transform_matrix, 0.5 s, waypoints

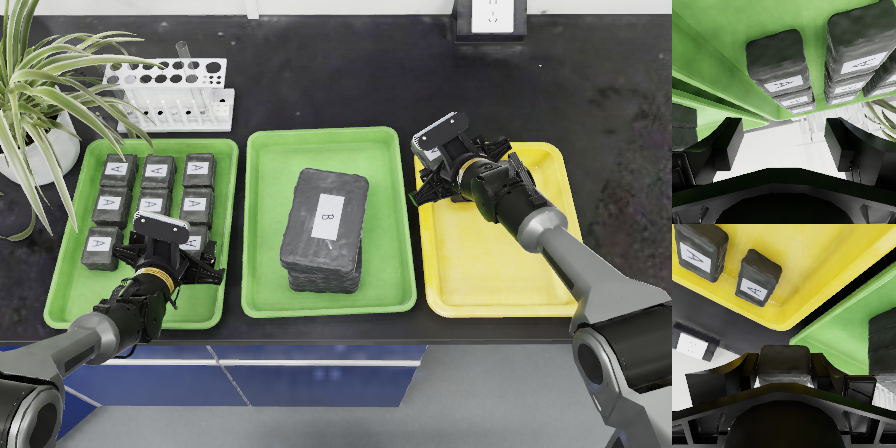R 495 -153 141, 67 16 -72, -47 84 -25, 53. L 377 261 88, 80 -4 -60, 19 96 19, 73. Camera -25 6 896, 48 1 -88, 2 -100 -1
right matrix: -0.569 -0.474 0.672 0.495 -0.509 0.845 0.164 -0.153 -0.646 -0.249 -0.722 0.141; gripper: 0.053
left matrix: -0.569 0.192 0.799 0.377 0.267 0.963 -0.042 0.261 -0.778 0.189 -0.600 0.088; gripper: 0.073

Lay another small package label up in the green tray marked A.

right matrix: -0.012 -0.625 0.781 0.471 -0.793 0.481 0.373 -0.054 -0.609 -0.615 -0.501 0.201; gripper: 0.011
left matrix: -0.140 0.473 0.870 0.392 0.707 0.663 -0.246 0.227 -0.693 0.581 -0.427 0.131; gripper: 0.085
